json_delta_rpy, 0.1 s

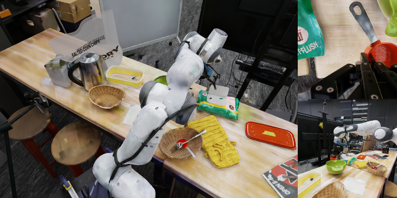R 704 246 82, -10 22 -97, -26 94 24, 5. Camera -95 -254 860, 45 52 -73, 75 -66 0

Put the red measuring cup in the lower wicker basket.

{"arm": {"position": {"x": -0.6, "y": -1.1, "z": 13.3}, "rotation": {"roll": 0.2, "pitch": -0.7, "yaw": -0.2}, "grip": 0.00}}
